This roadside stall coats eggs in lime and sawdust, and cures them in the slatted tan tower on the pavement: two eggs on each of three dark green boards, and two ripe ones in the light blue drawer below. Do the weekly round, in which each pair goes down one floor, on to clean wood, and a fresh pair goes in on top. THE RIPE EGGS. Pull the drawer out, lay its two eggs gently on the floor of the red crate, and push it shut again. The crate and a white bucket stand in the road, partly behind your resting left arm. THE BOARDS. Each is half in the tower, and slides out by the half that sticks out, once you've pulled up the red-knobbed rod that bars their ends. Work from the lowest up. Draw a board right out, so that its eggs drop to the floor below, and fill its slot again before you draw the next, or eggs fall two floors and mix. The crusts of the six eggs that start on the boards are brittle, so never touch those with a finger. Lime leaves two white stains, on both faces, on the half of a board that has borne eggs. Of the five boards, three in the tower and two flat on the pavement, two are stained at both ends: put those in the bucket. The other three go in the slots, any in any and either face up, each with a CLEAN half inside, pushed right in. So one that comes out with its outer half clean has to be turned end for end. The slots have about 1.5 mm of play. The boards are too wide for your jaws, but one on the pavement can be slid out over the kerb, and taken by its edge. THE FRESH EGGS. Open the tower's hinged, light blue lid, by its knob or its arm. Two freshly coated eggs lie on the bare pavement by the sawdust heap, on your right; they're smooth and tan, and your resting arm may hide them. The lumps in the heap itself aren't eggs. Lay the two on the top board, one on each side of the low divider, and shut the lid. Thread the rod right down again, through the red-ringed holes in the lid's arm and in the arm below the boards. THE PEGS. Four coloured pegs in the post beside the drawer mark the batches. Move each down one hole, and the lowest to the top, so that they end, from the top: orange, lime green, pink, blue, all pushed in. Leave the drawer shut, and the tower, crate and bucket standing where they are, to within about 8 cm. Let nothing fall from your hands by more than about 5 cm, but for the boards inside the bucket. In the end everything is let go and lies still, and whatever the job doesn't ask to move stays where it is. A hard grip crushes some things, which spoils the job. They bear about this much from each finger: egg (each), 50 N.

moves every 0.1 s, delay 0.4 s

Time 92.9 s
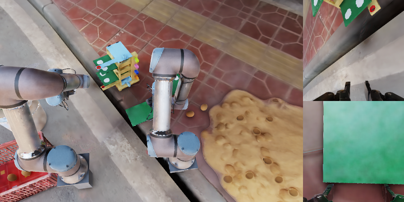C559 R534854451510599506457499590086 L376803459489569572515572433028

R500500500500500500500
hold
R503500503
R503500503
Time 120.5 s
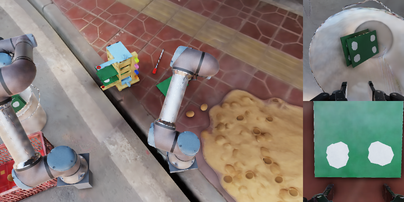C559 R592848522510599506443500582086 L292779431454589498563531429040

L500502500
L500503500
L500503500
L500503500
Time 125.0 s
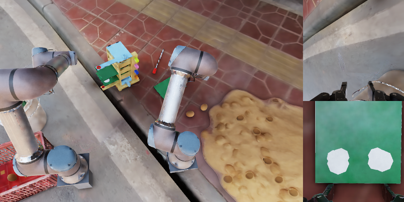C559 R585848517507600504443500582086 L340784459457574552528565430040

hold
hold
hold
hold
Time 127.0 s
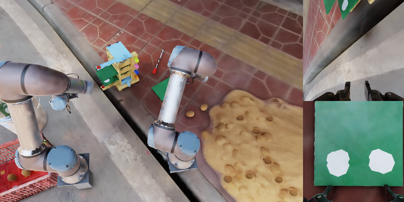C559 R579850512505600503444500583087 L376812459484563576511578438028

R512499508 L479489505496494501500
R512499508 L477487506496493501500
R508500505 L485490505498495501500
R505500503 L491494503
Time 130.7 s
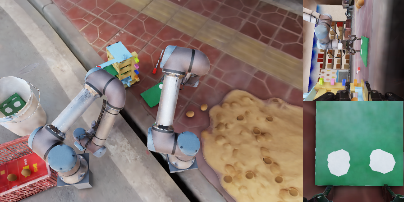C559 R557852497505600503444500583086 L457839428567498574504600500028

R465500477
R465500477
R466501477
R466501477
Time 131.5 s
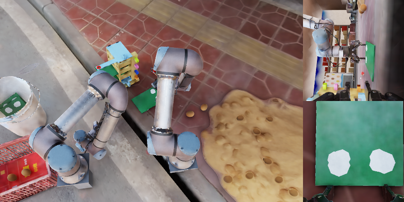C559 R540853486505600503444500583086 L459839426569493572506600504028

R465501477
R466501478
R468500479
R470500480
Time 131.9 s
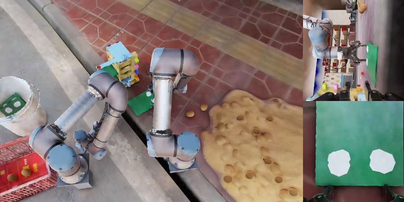C559 R532854480505600503444500583086 L459839426569493572506600504028

R473500482
R476500484
R480500487
R483500489
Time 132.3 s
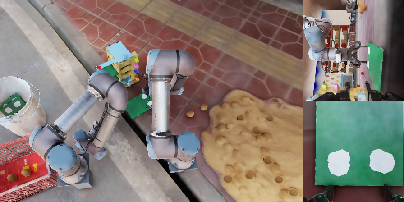C559 R523854474505600503444500583086 L459839426569493572506600504028

R486499492
R489499494
R492499496
R495499498
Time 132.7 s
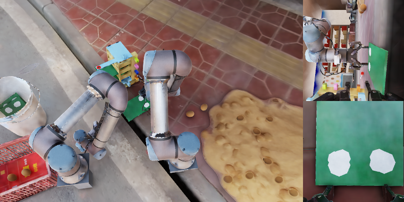C559 R517855470505600503444500583086 L459839426569493572506600504028

R497498500
R499498501
hold
hold
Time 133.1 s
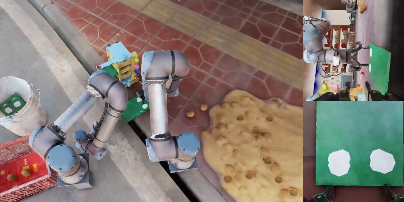C559 R514855468505600503444500583086 L459839426569493572506600504028

hold
hold
hold
hold
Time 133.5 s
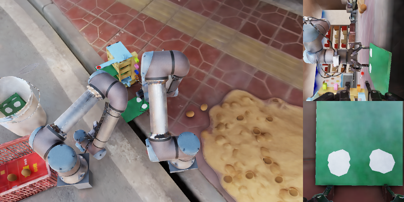C559 R514855468505600503443500583086 L459839426569493572506600504028

hold
R507491504 L502508502
R513481509 L504515505
R524464517 L508531511
R533450523 L512545515
R533450522 L517549521499500501500
R530454520 L521548525
R521468514 L525536528
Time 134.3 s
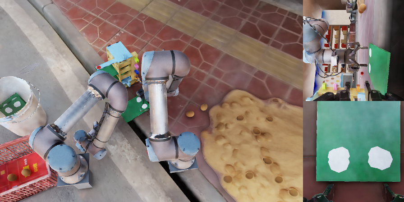C559 R515853469505600503443500582086 L460840427569493572506600504028

R513480509 L527524529
R507489505 L525513527
R504495503 L522505524
R502498501 L516501518
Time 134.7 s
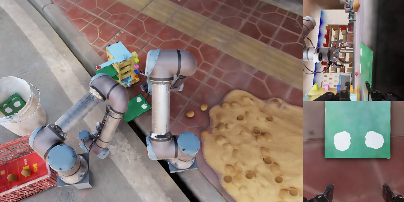C559 R523841474505600503443500582086 L463851431569494572506600503028

L511499512
L506499507
L504499504
L502499502501500500472
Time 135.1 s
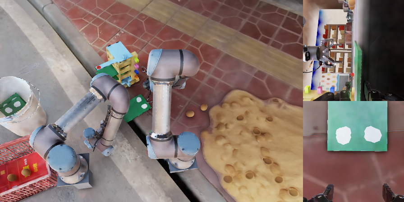C559 R525838476505600503443500582086 L469856437569495572505600502028

L502499501501500500472
L501499501501500500472
hold
L500499500500500500486
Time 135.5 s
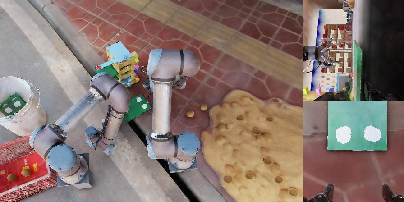C559 R525837476505600503443500582086 L471856439569495572505600502028

L500499500500500500493
L500499500500500500493
L500499500500500500493
hold
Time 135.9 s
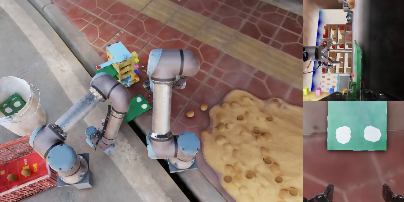C559 R525837476505600504443500583086 L471856440569494572505600503007

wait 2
L499488500
L498476500
L490455501
L482439502
L466428504499500501493
L452422506
L440419507498500502493
L432418508498500502493
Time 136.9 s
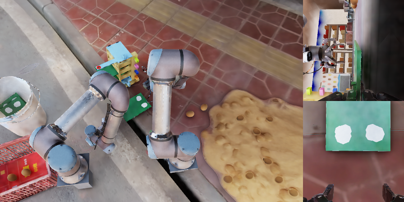C559 R525838476505600503443500582086 L470850440569494572505600503007

R492497502506501501500 L427418508498500503493
R483494503513502502500 L425418508498500503493
R467493495523502505500 L426420507498500503493
R453492486531502507500 L428423506498501503493
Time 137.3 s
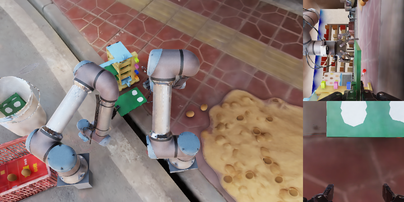C559 R525838476505600503443500582086 L460832442569495572504600503007

R442492467534501510500 L440436505
R434493450535500511500 L451448503
R431489434534498514500 L467465503
R430485422533497515500 L480478502
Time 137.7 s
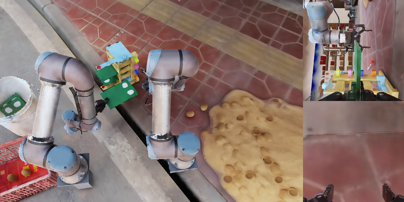C559 R522837476504599513445492583086 L443812444569498572502600501007

R430475416533495518460 L489488501
R431467414533494521460 L495494501
R431454419534493526460 L498497501
R430443424536492530490
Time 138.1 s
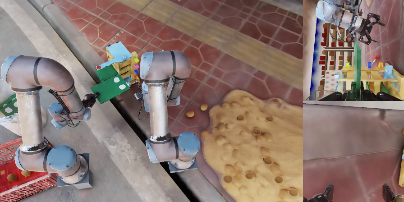C559 R507836466496591540447464576086 L431799445570500572500600500007

R430432438538491535460
R431424449540490539463
R436421465541489541476
R441420477541489542476
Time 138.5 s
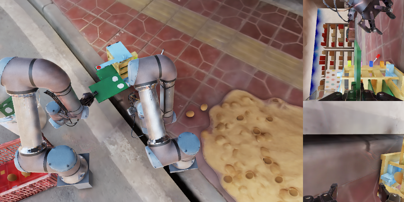C559 R490829448480575564452436560067 L429797445570500571500600500007

R454433487535491536484
R466445493529492529495
R478464495519495520500
R487478497512497512500
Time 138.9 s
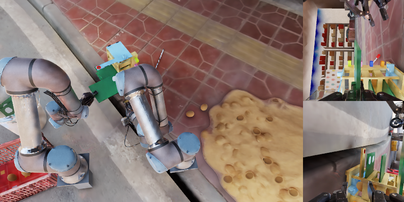C559 R473812436457540581472409531033 L429796446570500571500600500007

R493488498506498506500
R497494499503499503500
R499498499
hold
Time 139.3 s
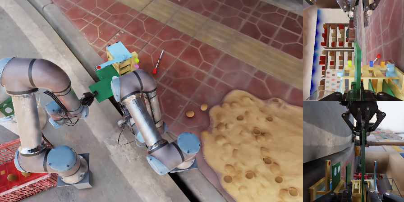C559 R463798434446506584496400505022 L429796446570500571500600500007

hold
hold
hold
hold
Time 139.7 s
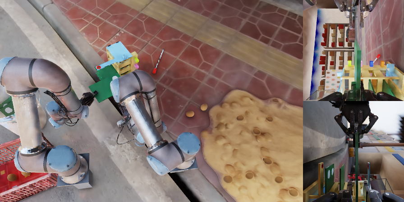C559 R462796434445501583500400501022 L429796446570500571500600500007

hold
R496499506
R493498511
R487498520
R482496526
R480497529
R479497530
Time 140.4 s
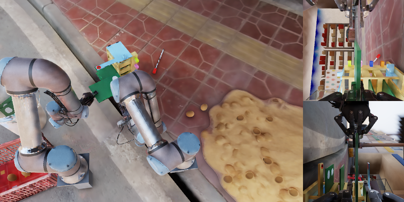C559 R462796434444501583500400501022 L429796446570500571500600500007

R482498526
R484498523
R489498516
R493498510
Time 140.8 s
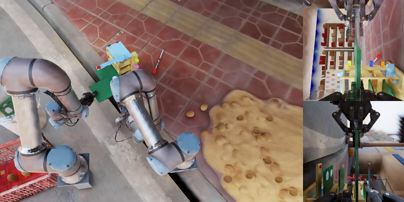C559 R459796439444501583500400501022 L429796446570500571500600500007

R496498506
R498498503
R499499501501501500478
R500499499500500500478
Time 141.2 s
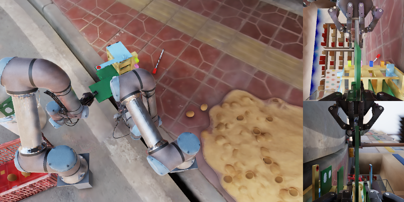C559 R455796445444501583500400501022 L429796446570500571500600500007

R501500498500500500478
R501500498
R501500498500500500489
R501500499500500500493
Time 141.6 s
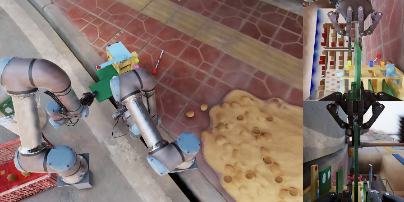C559 R454795446445501583500400501022 L429796446570500571500600500007

R501500499500500500493
R501500499500500500493 L499500500500499500519
L499500500500499500519
L490500490500499500519
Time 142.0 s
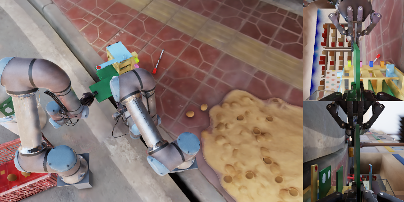C559 R454795446445501583500400501007 L429796445570500571500600500007

L480500480500500500519
L468500466500500500509
L458500455
R501500500504500494493 L457500466500499500500
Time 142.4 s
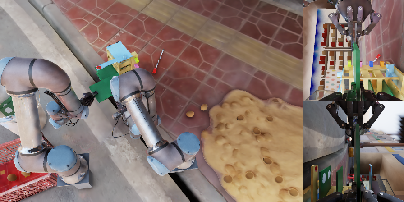C559 R454795446445501583500400501007 L429797445570500572500600500013

R500500500509500488493 L459500479500498500500
R500500500519500472493 L454501512501494500500
R500501500528500459493 L448502540501491500500
R500501500536500447493 L446504567501490500500
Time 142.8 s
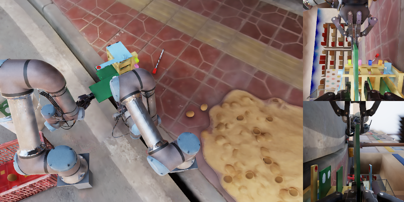C559 R454795446445501583500400501007 L422797439570500572500600500026

R500501500541500439493 L446505585500490500500
R500501500544500434493 L453504595500492500500
R499501500546500431493 L460502600499493500500
R499502500547500429493 L471500587499495500500
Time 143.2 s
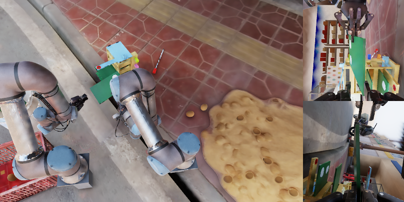C559 R454795446445500583480403488007 L411797439567500575500600500026

R499502500547500429493 L479499572499496500500
R499502501547500429493 L488499549
R499502502548500428493 L494499530
R498502503548499428493 L497500516
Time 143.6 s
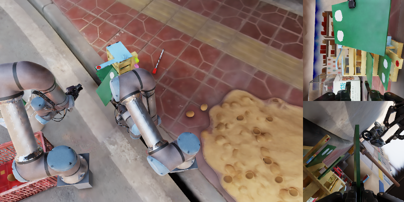C559 R454795446445500584436436458007 L400797461561500579500600500026

R498502504548499428493 L499500508
R498503504548499428493 L500501504
R498503505548499428493 L500501502
R498503505547499430493
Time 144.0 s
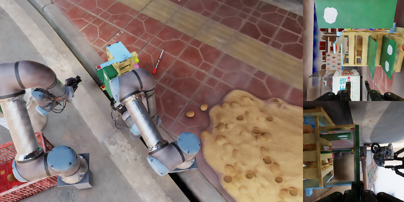C559 R454795446445500584416501445007 L396797474559500581500600500026

R498504505546499432493
R496504507540500441493
R494504510533500450493
R482503527525500463493
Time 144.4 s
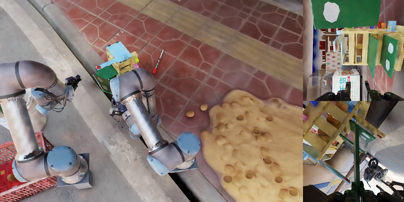C559 R454795447445500583437566458007 L396797476559500581500600500026

R470503543518500473493
R456501563511500483493
R446500578507500490493
R441500586503500495493
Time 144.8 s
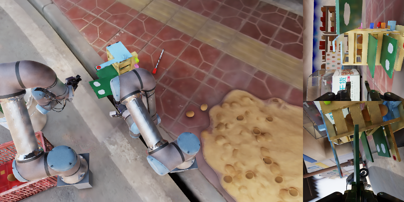C559 R453796449444500583481597487007 L396797476559500581500600500026

R439499589502500497493
R447498576
R456498563
R471500542
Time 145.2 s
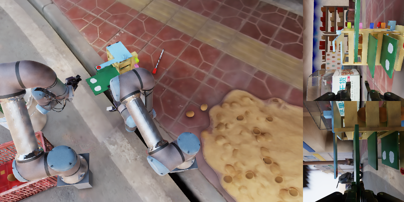C559 R444797462445501583498600498007 L396797476559500581500600500026

R482501525
R490501513
R495502506
R497502503
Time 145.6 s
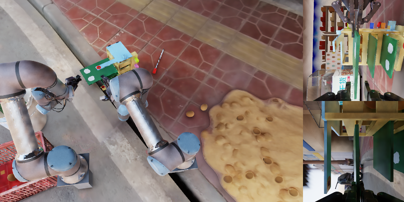C559 R432796481445500583500600500007 L396797476559500581500600500026

R498502501
hold
hold
hold
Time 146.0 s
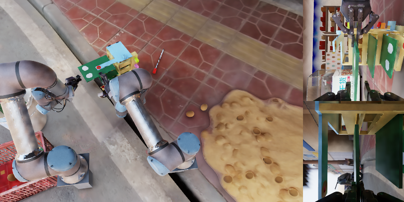C559 R429796486445500583500600500007 L396797476559500581500600500026

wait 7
L505501507
L510501514500501500500
L516501522
L521502527
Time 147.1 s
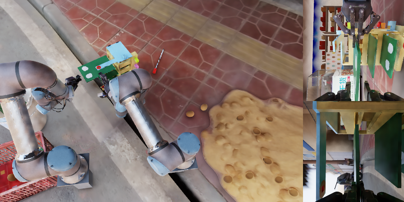C559 R428797486444501583501600500007 L396797476559500581500600500026

L521502527
L520502526
L514502519
L509502512
L505502507
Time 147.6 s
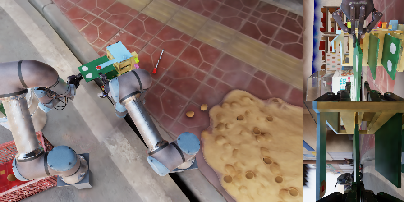C559 R428797486444501583501600500007 L399797480559500580500600500026

L503502503
L502502501499500499474
L501502501499500499474
L501501500499500499474
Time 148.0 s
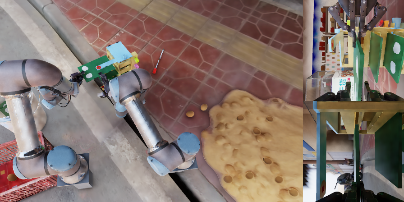C559 R428797486444501583500600500007 L402797485560500580500600500026

hold
L500500500500500500488
L500500500500500500493
L500500500500500500493
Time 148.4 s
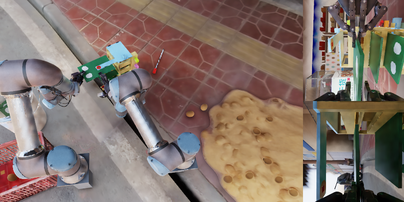C559 R428797486444501583500600500007 L403797486560500580500600499019

R500500500500500500515 L500500500500500500493
R500500499500500500515
R506500492500500500515
R511500484500500500515
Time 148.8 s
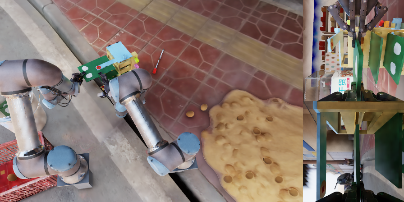C559 R428797486445501583500600500008 L403797486559500580501600499007

R520500471500500500509
R527499460
R527499461
R524499464
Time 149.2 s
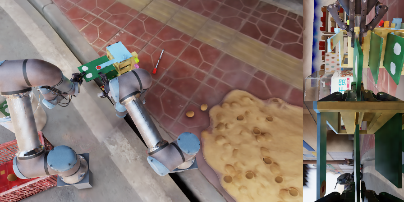C559 R429797485445501583500600500018 L403797486560500580501600499007

R517499475
R511500484
R506500491
R503500496
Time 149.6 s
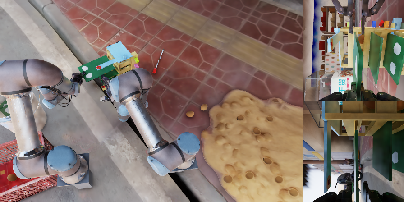C559 R434797477445501583500600500022 L403797486560500580501600499007

R501500498
hold
hold
hold
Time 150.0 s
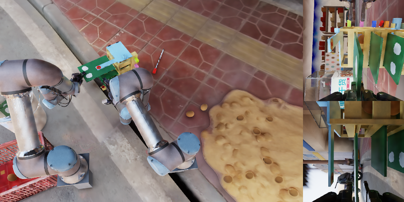C559 R437797473445501583500600500022 L403797486560500580501600499007

hold
L504499503499500501493
L508499505498499501493
L513499509
L518498512
L519498513
L518498513
L514498510
